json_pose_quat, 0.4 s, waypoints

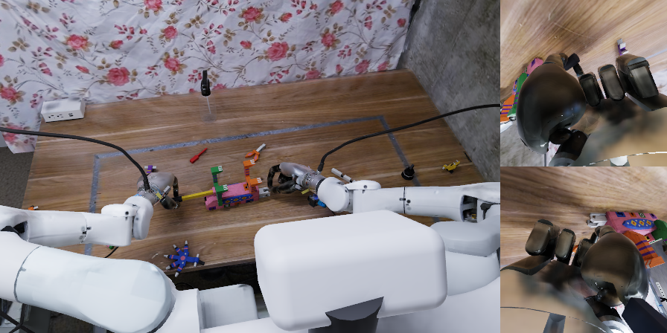R 530 -45 48, 7 71 -70, -98 18 8, 0, tips 7 -168 230, 6 -172 232, 9 -149 145, 31 -152 139, 49 -153 126. L 511 234 66, 9 -26 -96, 98 17 4, 14, tips -30 160 223, -30 185 221, -17 158 128, 3 162 122, 21 171 111. Camera -174 120 1060, 61 -9 -78, -15 -99 0
{"right": {"position": [0.530, -0.045, 0.048], "rotation": [0.272, -0.578, 0.719, 0.274], "gripper": 0.000, "thumb": [0.007, -0.168, 0.230], "index": [0.006, -0.172, 0.232], "middle": [0.009, -0.149, 0.145], "ring": [0.031, -0.152, 0.139], "little": [0.049, -0.153, 0.126]}, "left": {"position": [0.511, 0.234, 0.066], "rotation": [0.116, 0.640, 0.756, -0.071], "gripper": 0.014, "thumb": [-0.030, 0.160, 0.223], "index": [-0.030, 0.185, 0.221], "middle": [-0.017, 0.158, 0.128], "ring": [0.003, 0.162, 0.122], "little": [0.021, 0.171, 0.111]}}

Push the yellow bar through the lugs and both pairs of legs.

{"right": {"position": [0.534, -0.028, 0.042], "rotation": [0.272, -0.573, 0.721, 0.279]}, "left": {"gripper": 0.000, "thumb": [-0.030, 0.159, 0.223], "index": [-0.030, 0.184, 0.221]}}
